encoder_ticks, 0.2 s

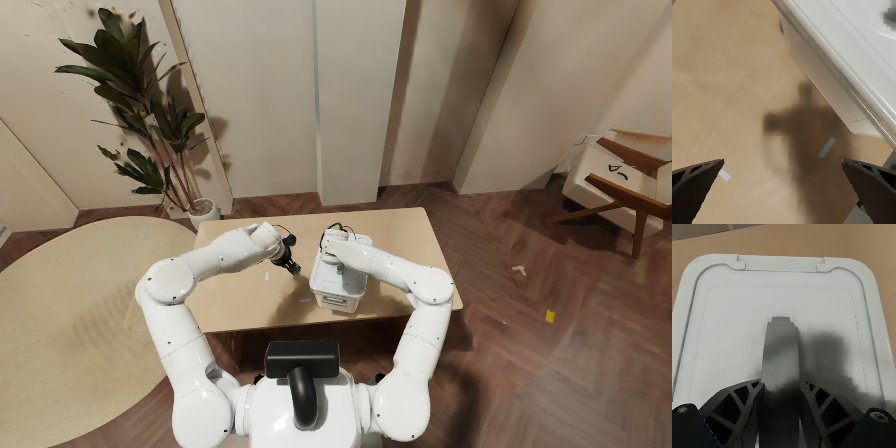R joints 8 -61 -11 -88 154 14 -76, 555 -104 227, 47 -14 -87, -22 -97 4, 24. L joints -32 -62 47 -87 -111 44 -7, 527 105 216, 27 -21 -94, -73 -68 -6, 85. Camera -129 -52 1206, 65 -2 -76, -1 -100 2
2139,1355,1918,1045,3795,2206,1186,24,1684,1344,2579,1061,787,2544,1968,85

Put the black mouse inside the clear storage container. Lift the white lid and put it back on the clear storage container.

2133,1356,1914,1043,3788,2199,1191,8,1683,1343,2579,1062,786,2544,1965,85
